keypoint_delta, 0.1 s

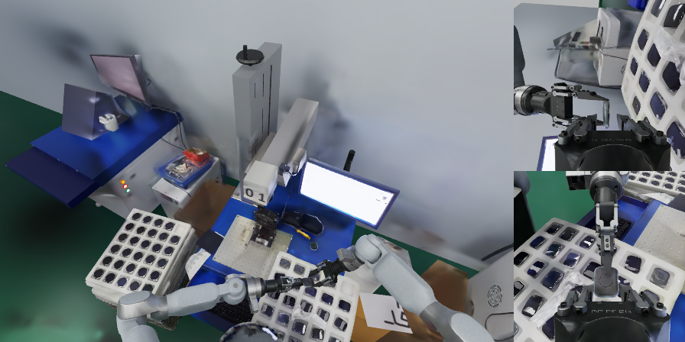R 213 1140 430, -64 76 -10, -16 -1 99, 40. L 184 1142 425, 97 17 16, -17 99 -2, 32. Camera 1295, -1 73 68, 100 1 0

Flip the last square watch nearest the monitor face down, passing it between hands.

R519504498493501545508502467 L474495494499505500501496500
